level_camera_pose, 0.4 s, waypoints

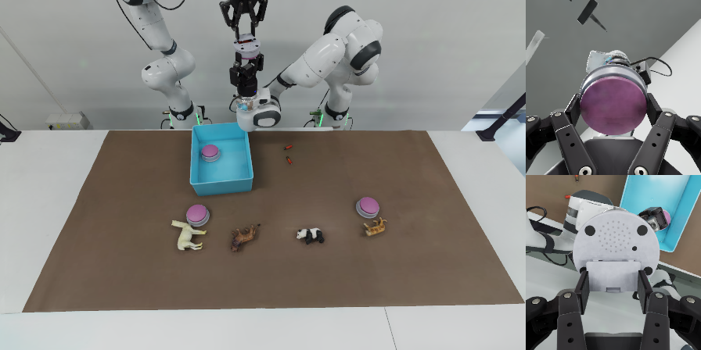R -48 378 813, 0 100 -1, -93 0 -38, 49. L -42 412 792, 3 -100 -3, 64 0 76, 79. Camera 891, 2 81 58, 100 -2 0
R488594453500600499407500462049 L489603448503400497564500576079

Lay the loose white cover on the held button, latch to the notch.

R487595454500600500408500462030 L489603448503400498564500577039
